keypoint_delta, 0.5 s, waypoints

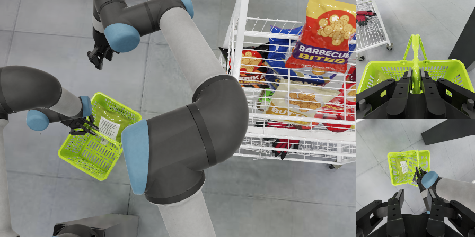R -231 1058 429, -22 93 -30, -53 -37 -76, 41. L -350 1470 287, 64 67 -38, -51 0 -86, 12. Camera 1911, 0 97 22, 100 0 0

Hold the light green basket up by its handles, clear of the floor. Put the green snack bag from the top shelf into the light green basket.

R500500501503501503497497497 L509624452504500506492500486
